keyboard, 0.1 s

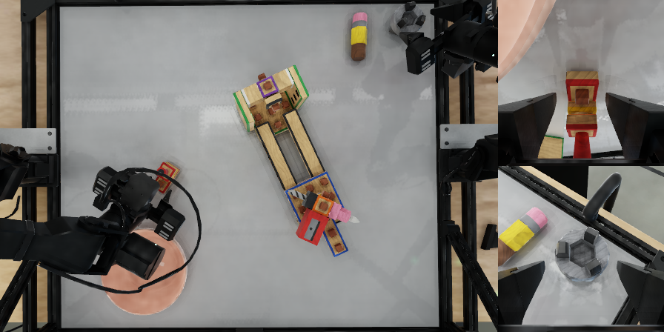R 347 655 299, -42 71 57, 80 0 60, 76. L -200 686 -40, 28 86 43, -84 0 55, 48. Camera 716, -1 100 1, 100 1 0

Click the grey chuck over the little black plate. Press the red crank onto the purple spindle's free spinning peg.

R> a1 f2 w1 z2 L> d1 f1 w1 x1
